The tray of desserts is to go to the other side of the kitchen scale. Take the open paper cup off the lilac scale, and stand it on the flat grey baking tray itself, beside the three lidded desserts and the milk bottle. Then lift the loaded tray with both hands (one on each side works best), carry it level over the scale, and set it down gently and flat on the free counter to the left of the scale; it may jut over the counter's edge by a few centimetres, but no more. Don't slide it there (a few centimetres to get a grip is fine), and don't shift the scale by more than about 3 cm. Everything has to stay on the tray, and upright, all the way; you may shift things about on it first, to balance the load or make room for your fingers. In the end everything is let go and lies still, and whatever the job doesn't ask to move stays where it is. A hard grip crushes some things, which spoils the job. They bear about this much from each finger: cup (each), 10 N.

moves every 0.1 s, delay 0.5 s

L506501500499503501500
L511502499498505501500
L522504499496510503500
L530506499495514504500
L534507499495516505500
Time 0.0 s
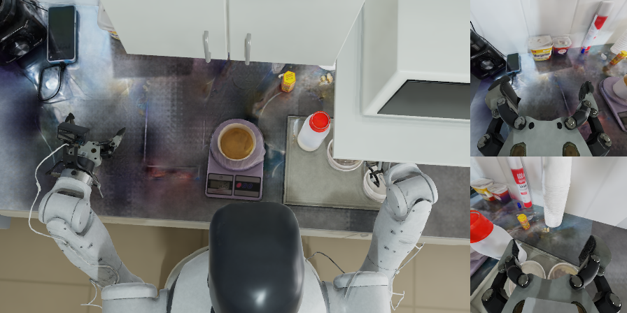C579 R582859353467526591594500534121e583887233 L415853344522525594597500478121e433883229

L535508499495516505500e469491500
L536508499495516506500e466489500
L536510497495516506500
L536510497496516505500
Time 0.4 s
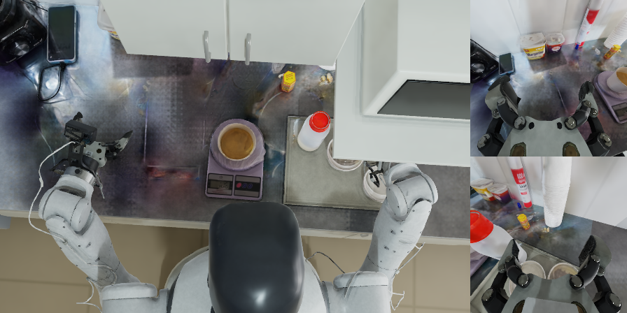C579 R582859353467526591594500534121e583887233 L422854343531529591595502468120e429883229

L535509498497516505500e474488507
L535509498498515504500e473486506
L535511497498514504500
L536512496499514503500
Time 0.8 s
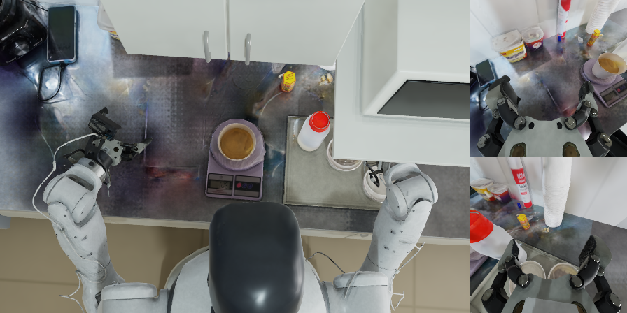C579 R582859353467526591594500534121e583887233 L436857342548538579584505447120e418879230

L536511497500514502500e490493511
L535512496500513500500e492494508
L534514495501513499500
L534515495501512496500
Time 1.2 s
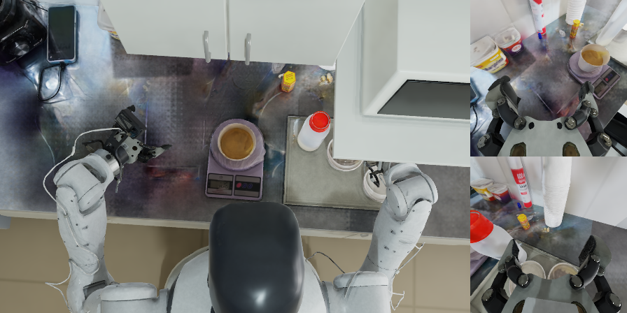C579 R582859353467526591594500534121e583887233 L452861340562544564569508428120e410875234

L534515494501511495500
L534515493500511495500e500499505
L532512493499510495500e494496507
L519510495498507499500
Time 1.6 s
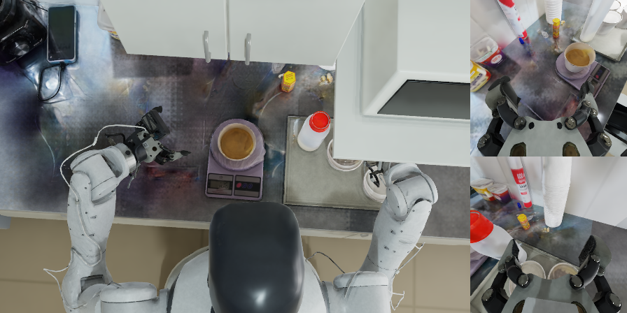C579 R582859353467526591594500534121e583887233 L464865339572545553556509417120e408874237

L516508495498506499500
L516506495498505499500
L517506495498505498500e491493507
L514504496499505499500e486490508
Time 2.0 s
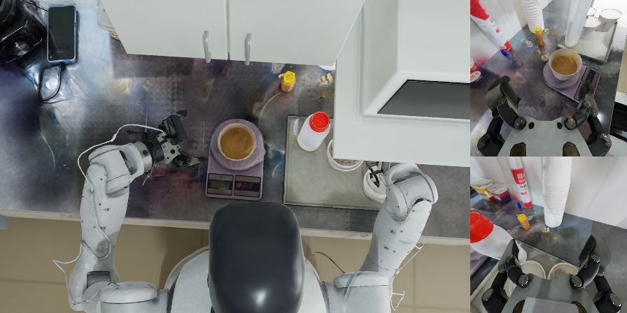C579 R582859353467526591594500534121e583887233 L478870336582538542543507410120e410875239

L508506497499504501500
L507503498
L507502498499502500500
L507502498499503499500e489491507
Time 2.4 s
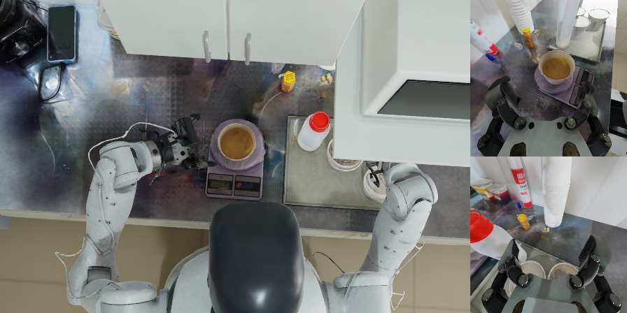C579 R582859353467526591594500534121e583887233 L485873334586538534535504406120e410874241

L507502498499503499500e486488507
L505505497498502501500
L505503497
L502501499
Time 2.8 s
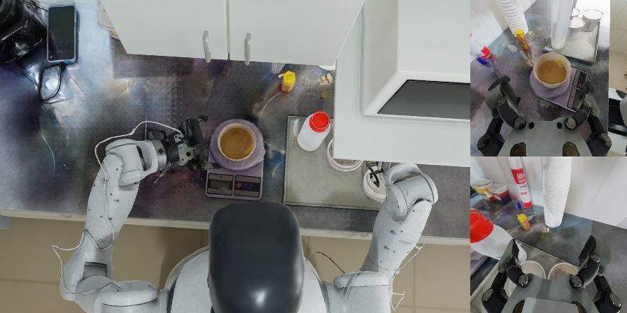C579 R582859353467526591594500534121e583887233 L488875333588538529531503405120e406871244

Le495495503
Le495495503
hold
hold
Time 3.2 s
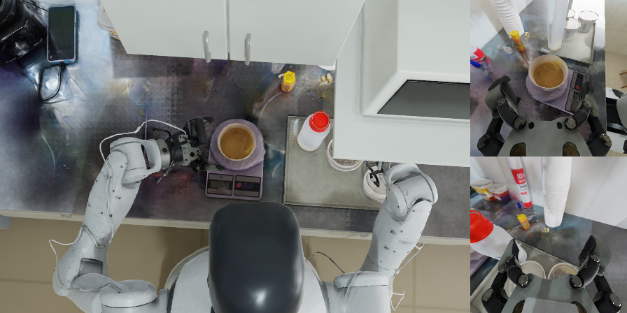C579 R582859353467526591594500534121e583887233 L491875332589538526528500404120e403869246

hold
hold
hold
hold
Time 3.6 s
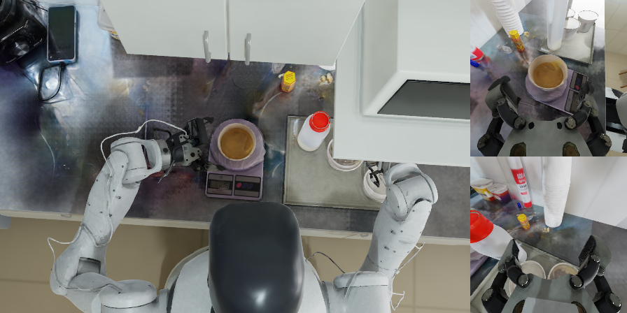C579 R582859353467526591594500534121e583887233 L491875332589538526528500404120e402868246

hold
L504505501
L508509502
L516517502
L521522503e508503507
L522522503e506501509
L518520504
L514513503
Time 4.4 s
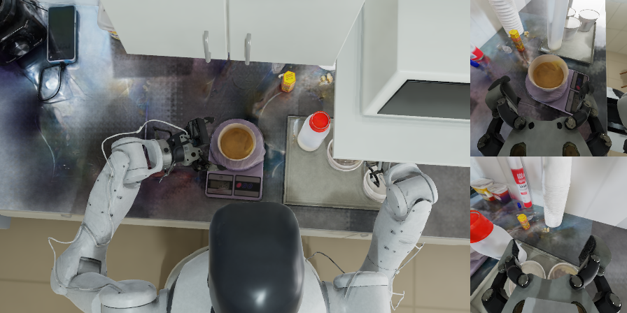C579 R582859353467526591594500534121e583887233 L492876332589538526528501404120e403868246

L510508502
L505503501500500500495e497496505
L502501500500500500495e494495505
L500501500500501500495
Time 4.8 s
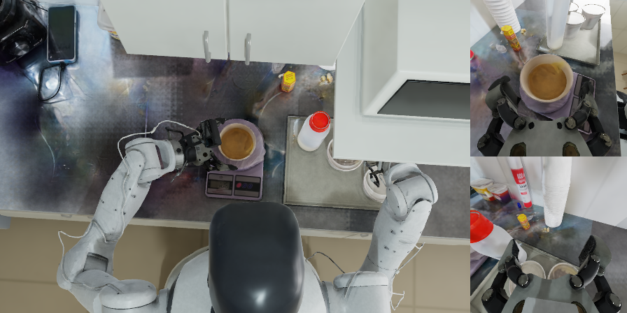C579 R582859353467526591594500534121e583887233 L499884334589538526528501404120e406870248

L501500500500501500495
L500500500500500500495
L500500499500500500495
L500500499500500500495
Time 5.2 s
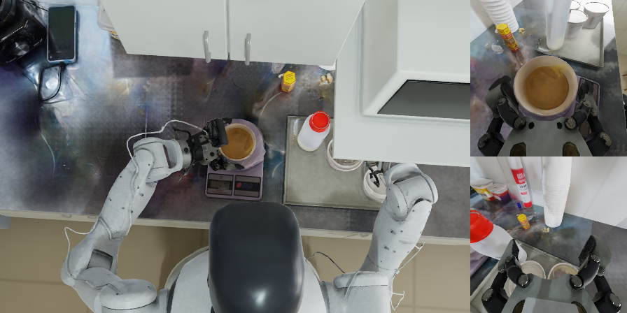C579 R582859353467526591594500534121e583887233 L503887334589538526528500404118e408870250

L500500500500500500495
L500500500500500500495
L500500500500500500495
L500500500500500500495
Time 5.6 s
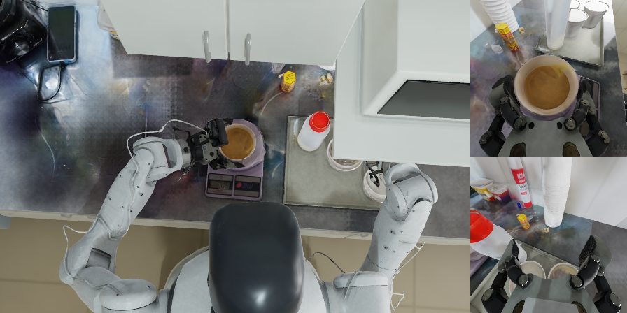C579 R582859353467526591594500534121e583887233 L503887334589538525527501404111e407870251

hold
L500500500500500500507
hold
L500495500
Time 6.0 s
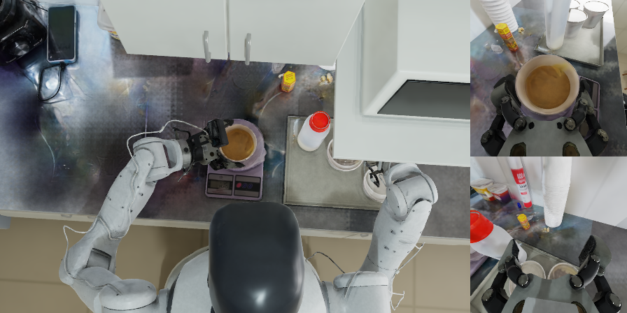C579 R582859353467526591594500534121e583887233 L503887334589538525527501404108e407870250

L500491500
L503481500
L505474500e492490509
L506476499e492491509
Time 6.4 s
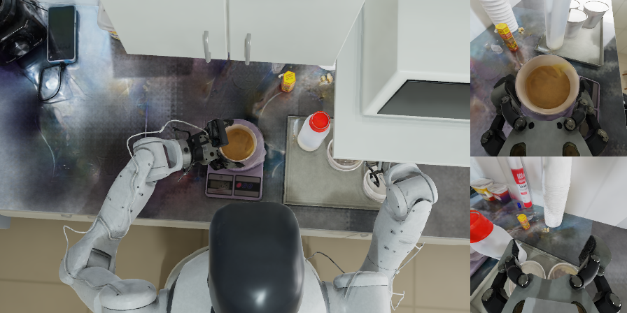C579 R582859353467526591594500534121e583887233 L503887334589538525527501404108e407870251

L506486498
L504494498
L502496499
L501498500
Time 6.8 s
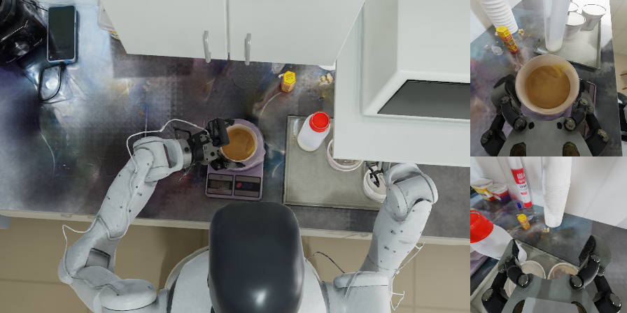C579 R582859353467526591594500534121e583887233 L504883334589538525527499404108e406869251

hold
hold
hold
hold
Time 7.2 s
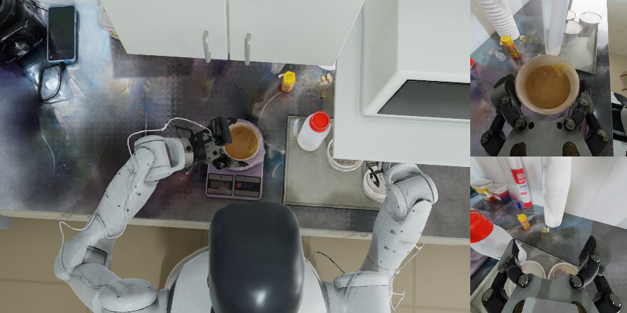C579 R582859353467526591594500534121e583887233 L505878333589538525527500404108e405867253

hold
L504496498
L508493497
L518491492
L526491489
L532493486
L532494486
L532497484
L532499484500499500500
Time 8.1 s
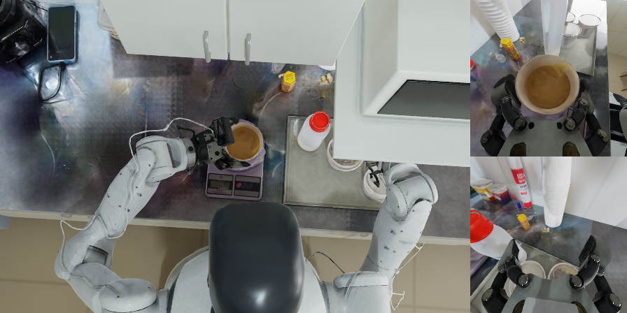C579 R582859353467526591594500534121e583887233 L507876333589538526528500404108e406867254

L531503482
L531504480500499499500
L530506481
L531507481500499499500
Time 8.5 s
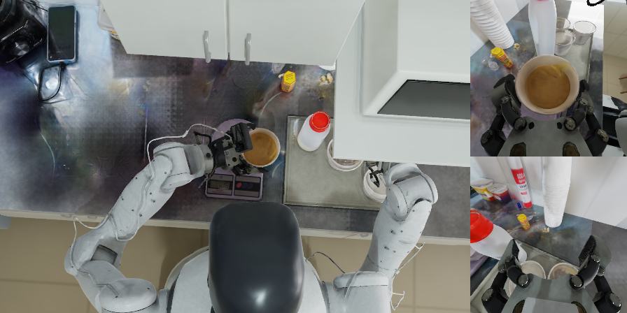C579 R582859353467526591594500534121e583887233 L519874328589538526528501404108e411870255

L531507483500498500500e523512491
L531507482499498499500
L530509482
L529514483499498500500
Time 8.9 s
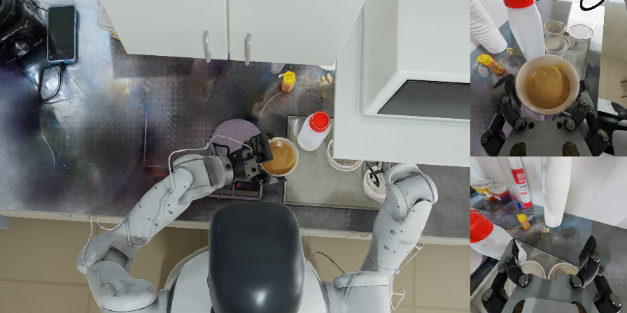C579 R582859353467526591594500534121e583887233 L531876322588538528530501405108e418874254

L524520487
L520521488
L511518493499499500500
L507516495
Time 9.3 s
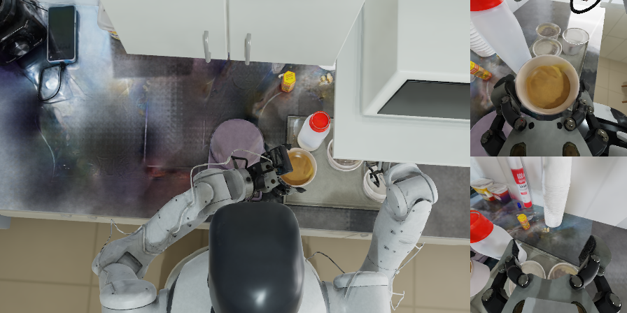C579 R582859353467526591594500534121e583887233 L543878316587538531533501406108e426878252

L505515497
L504515497
L503512498
L502509498
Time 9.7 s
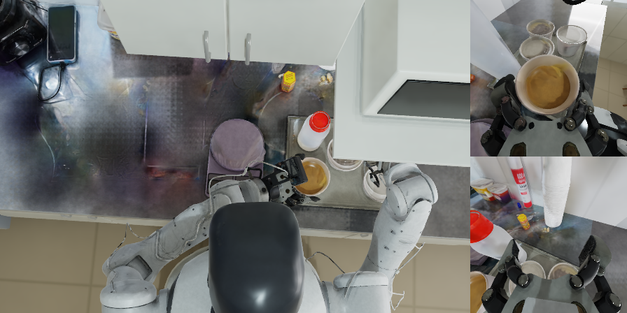C579 R582859353467526591594500534121e583887233 L551885311586538533535501406108e431880249

L502508499
L502508499
L501507499
L500506498
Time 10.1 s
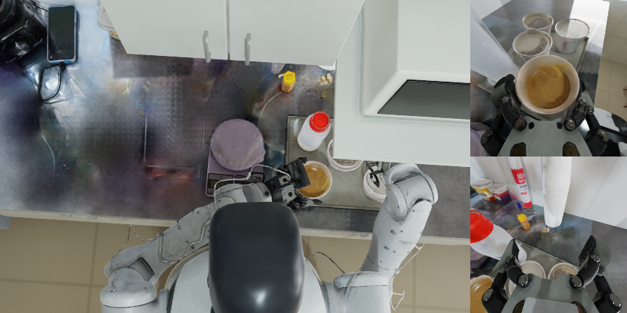C579 R582859353467526591594500534121e583887233 L553891310586538533536500407108e432881247

L500506499
L500505499
L500503499e502502495
hold
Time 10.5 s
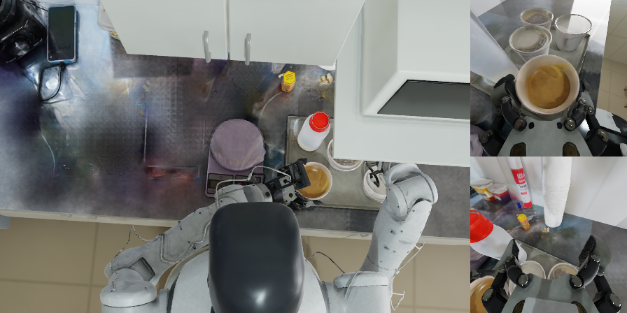C579 R582859353467526591594500534121e583887233 L553894310586538533536500407108e433881247

hold
hold
hold
L499501501500499500514
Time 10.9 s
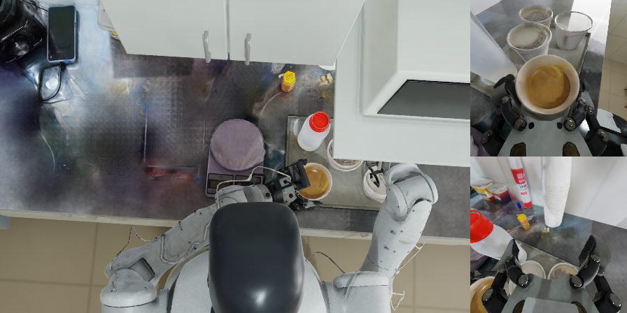C579 R582859353467526591594500534121e583887233 L554895310586538533536500407108e433881247

L499501501500499500512
L500501500500500500509
hold
hold
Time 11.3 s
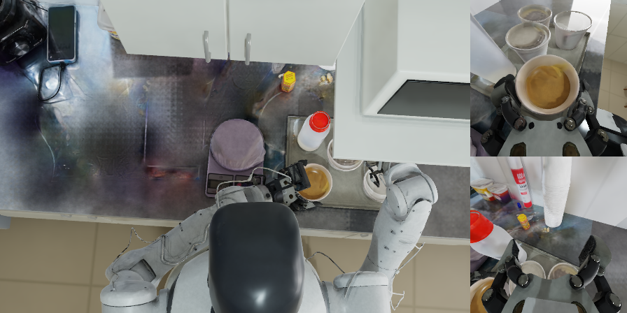C579 R582859353467526591594500534121e583887233 L554895309586538533536500407108e433881246

hold
R503501502498498499479 L494496498
R507501503497496498479 L488492496
R516502507494494496466 L479488491497500501500
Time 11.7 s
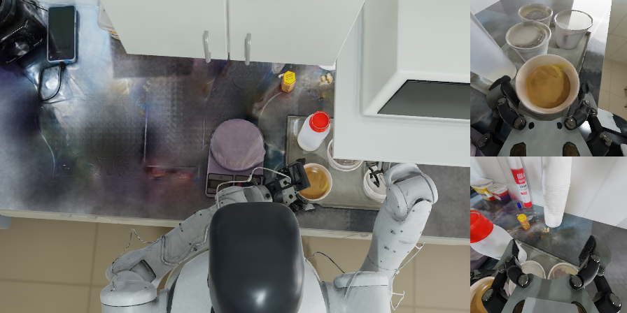C579 R582859353467526591594500534121e583887233 L554895310586538533536500407119e433881245

R521503509492492495477 L474485487495501502500
R526503511491490493466 L474483485491502503500
R528504512489489492476 L475483485488503504500
R530505513489489492465e559458519 L479484486486503504500
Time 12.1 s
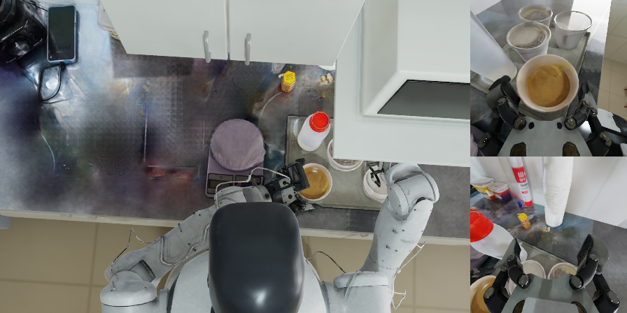C579 R583859353464529589593500537103e587886236 L551894309586538533536500407119e431881245

R531504513489489492476e558450515 L481485488484504505500
R533509511488489491466 L486488489484505505480
R532508511488489491477 L489488493485505505480
R532508510488491492486e530448523 L491490493484505506466
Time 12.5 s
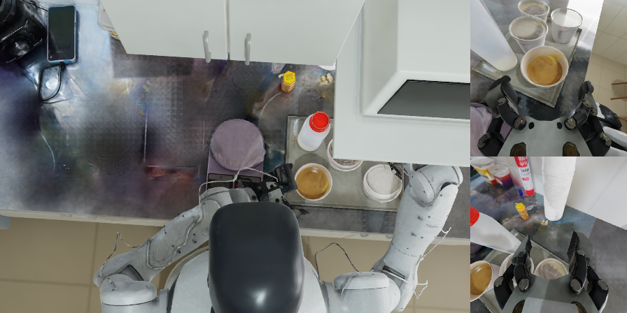C579 R590861356456542580587499549068e600879243 L543889303585545526534491406119e426880243

R533508510488492493500e524448524 L491491495484505507477
R533512503486496497500 L491491498484504508466
R529514499485501501500 L491491501484503508477e496480538
R521513492485506502500 L491490506485500509466e492476541
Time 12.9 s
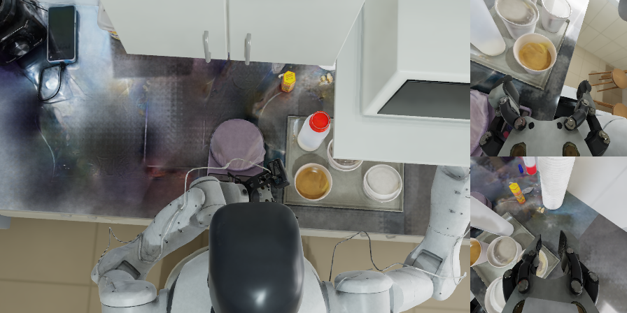C579 R601864360449558563577499564027e619862251 L536885297583556508529470409108e425879248

R514512487486510503500e510482495 L487494512486499512477
R511512481486511501500e515479484 L488493517487496512466
R513514476485511498500 L490491523489492512476e492467537
R508512475486511499500 L490494526491489513486e491466533
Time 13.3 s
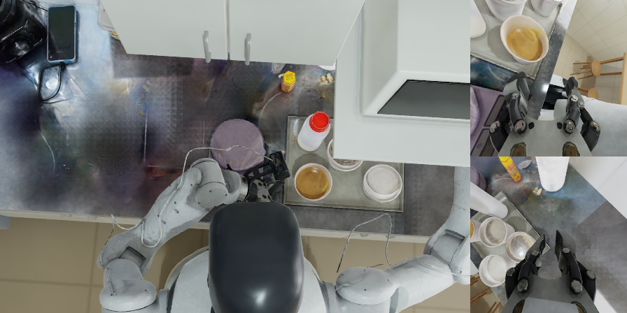C579 R614870362447573544571509570019e627845259 L532880294576563485527448419062e428875260

R507512473486511499500 L491498529492487513500
R506511472486510499500e511478482 L494502527493486511500
R506510472486510499500e510475483 L497505525494485510500e499479517
R507511470485511499500 L499509523495484509500e497480515
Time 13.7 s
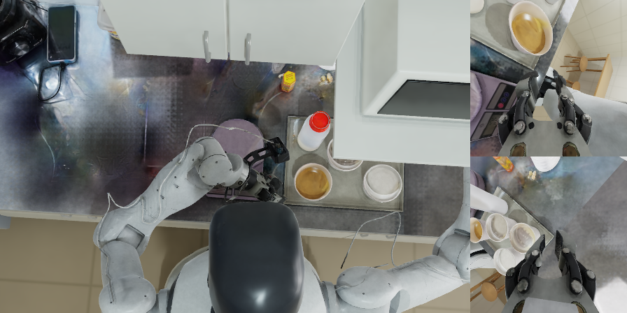C579 R619874357450579537579523557019e630839258 L528877299568570476538439431026e428867272

R505510471485511500500 L499512525497484509500
R504513470485510501500 L501515522497484509500
R503514470486510502500 L504517519498483509500
R501517470486510502500 L506520518498483508500e506489509
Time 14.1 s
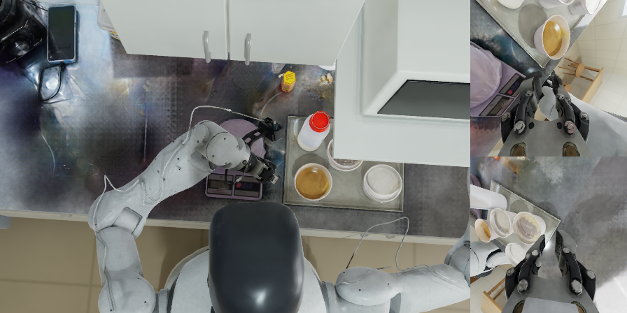C579 R621878346456585528587533538019e634833251 L526876310560577480560440448018e427857282

R500518473487509502500 L507521516498485507500e507489509
R500513483492505502500 L502516511499491506500
R499512489495504501500 L505514506498494503500
R497513491496504501500 L506515506499494503500
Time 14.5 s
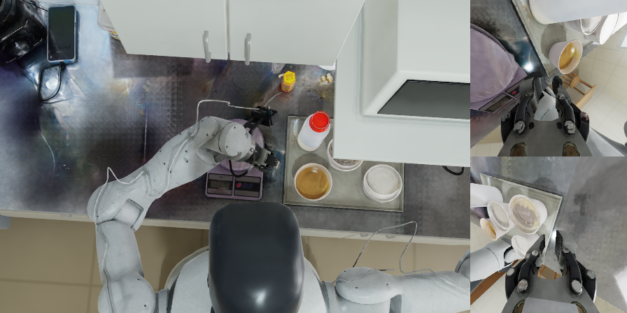C579 R622882335458589517590540516019e636827246 L526881320554584490578446468018e428851286

R496514490496503501500 L505516504499495503500
R497511492497502501500 L505513503498496502500e505498502
R498508494497501501500 L503510502499497502500e503497503
R498506497 L501508502
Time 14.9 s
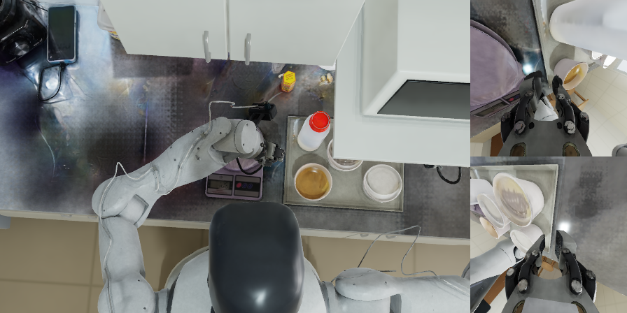C579 R622888326456589509590544499019e637822243 L529888326548588498587452485018e431849289

R497506499 L502508500500499501500
R498507499 L503509500
R497507499 L503509499
R496507499499501501500 L503508500
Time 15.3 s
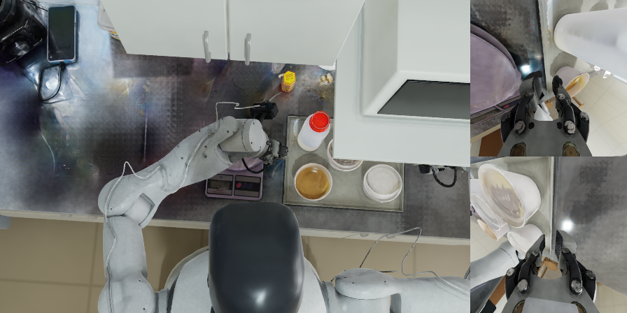C579 R621892323455589507589545495019e637821243 L531892328546589499589454491018e434850289

R497505499 L502506500
R498503499 L500504499
L500503499
L499502499
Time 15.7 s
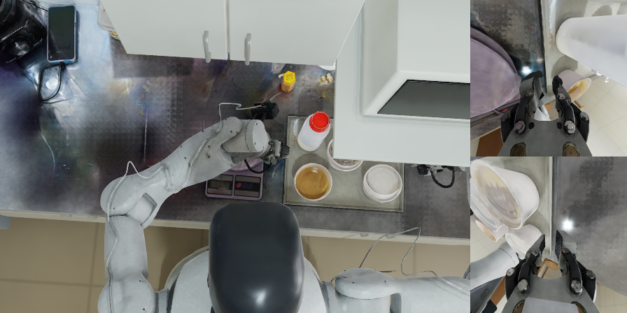C579 R620895323455589506589546494019e637822243 L532895328545589500589455493018e435850289

L499502499
L499502499
L500502499
hold
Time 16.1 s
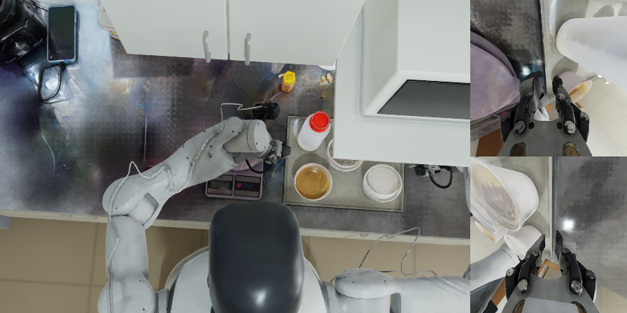C579 R620896323454589506588546493019e637823243 L532896329545589500589455493018e436850289

hold
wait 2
R499503501 L501503500
R498505501 L502505501
R494511502 L505512501
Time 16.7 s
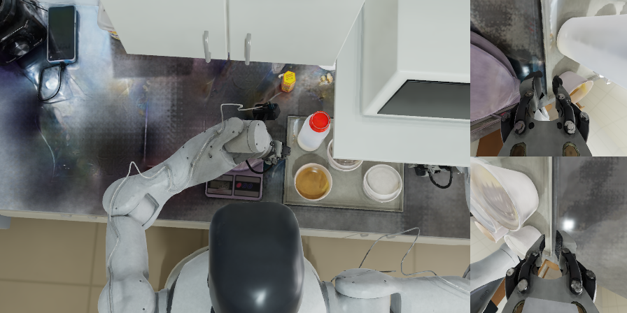C579 R619896323454589506588546493019e637823243 L532897328544590500589456493018e436851289

R493516502 L508516501
R492516501 L508516500
R493512501 L506512500
R495508501 L504509500
R496507500 L504507500
R498505500500499499481 L503505500499499500481
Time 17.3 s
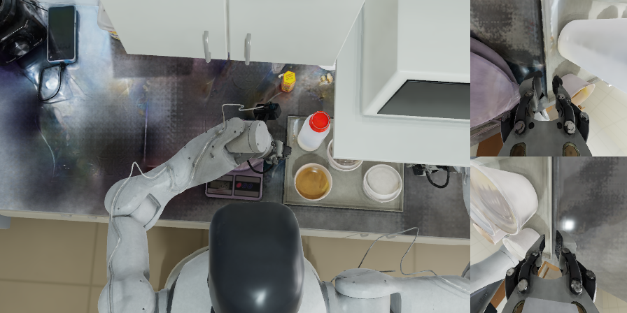C579 R618899323454589506588546493019e637824244 L534900329544590500589456492018e437851288

R498504500500499499481 L502503499499499500481
R498502500500500500491 L501502499500500500492
R497502501 L502502499
R497502501 L503502499
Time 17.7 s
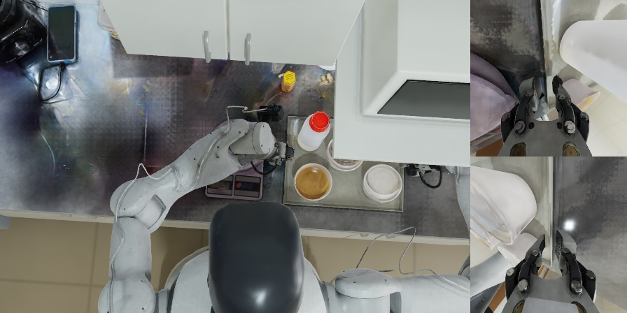C579 R616903324454589506588546493019e636827244 L536904329544590500589456493018e440853287

R496501501 L504501499
R496498500 L503498499
R495495500 L503495498
R495488500 L503488498
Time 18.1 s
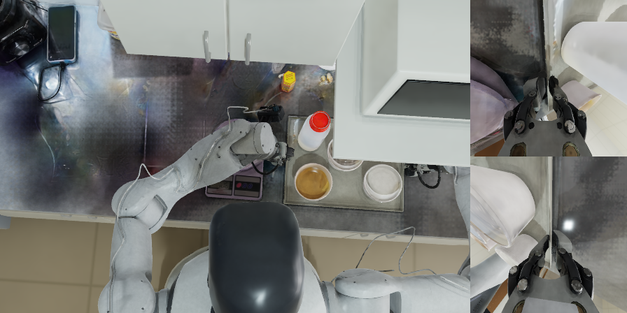C579 R616904324455589505589545493004e636827244 L536905329544590500590456493004e441854287

R496481501 L503480498
R497476503 L504475499
R497475504 L504474500e501494504
R497479504 L504478500e502495503
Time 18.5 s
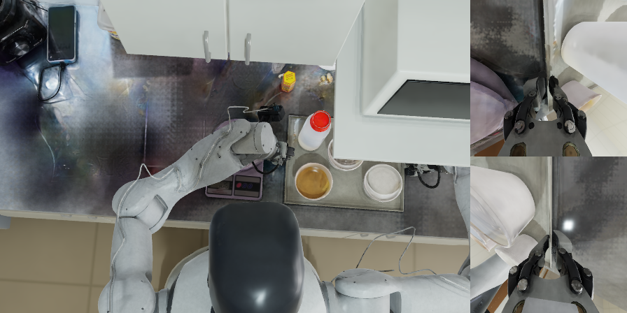C579 R616904324455589506589545492004e636827244 L536905330544590500590456494004e441853287

R498483504 L505482500
R498489503 L505488499
R497493503 L505491499
R497495503 L504493499
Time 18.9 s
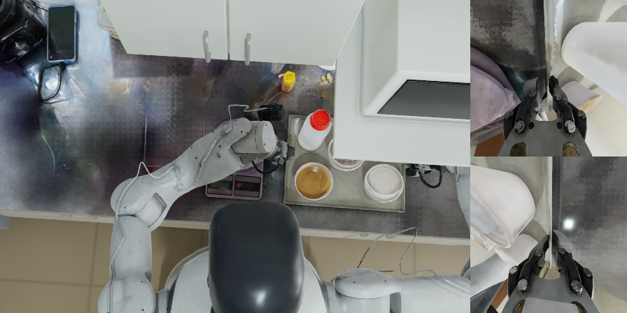C579 R615899323455589504589545492004e637825244 L536900329543590500590457494004e441851288

R497495503 L504493499
R497495503 L505493499
R497495503 L504494499
R497496502 L504496498
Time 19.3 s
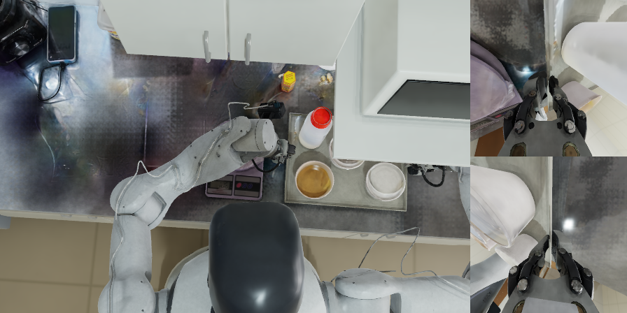C579 R615895323455589505589545492004e637823243 L536897329543590500590457494004e441850289

R497497501 L504496498
R497497501 L504496498
R497497502 L503497498
R497498502 L503497498
R497498502 L503497498
